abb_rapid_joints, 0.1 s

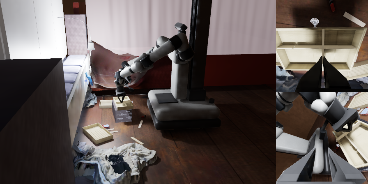R joints -19 59 -26 -92 40 40 -95, 359 -195 252, -28 93 -22, 55 -3 -84, 36. L joints -58 -7 -84 -45 -33 -32 -58, 428 -92 145, -7 -1 -100, -11 99 0, 3. Camera 514 1790 913, -11 -93 -34, -99 12 0
T_ROB_R: MoveAbsJ [-18.8,58.6,-25.7,-92.2,40.2,40.0,-95.2], vmax, fine, tool0;
T_ROB_R: g_MoveTo 36.5;
T_ROB_L: MoveAbsJ [-58.4,-7.0,-83.6,-44.7,-32.5,-31.6,-57.6], vmax, fine, tool0;
T_ROB_L: g_MoveTo 2.6;

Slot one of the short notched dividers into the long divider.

T_ROB_R: g_MoveTo 37.9;
T_ROB_L: MoveAbsJ [-58.5,-6.8,-84.0,-45.6,-32.2,-30.3,-57.4], vmax, fine, tool0;
T_ROB_L: g_MoveTo 0.5;
